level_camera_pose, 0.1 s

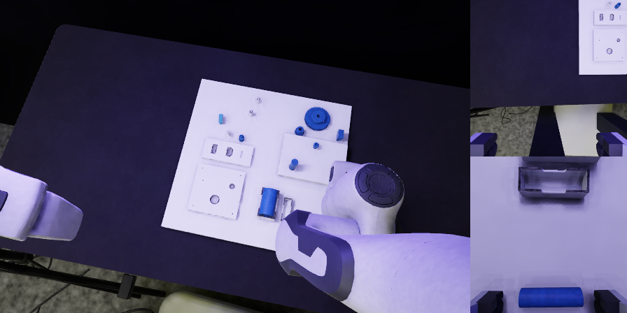R 205 777 132, 0 100 0, 17 0 99, 71. L -291 493 87, 1 100 -2, 98 -1 -21, 78. Camera 807, 0 94 33, 100 0 0
R551694283500600500517500599071 L427623272501600498598499479078

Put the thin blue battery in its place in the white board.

R552695283500600500517500598071
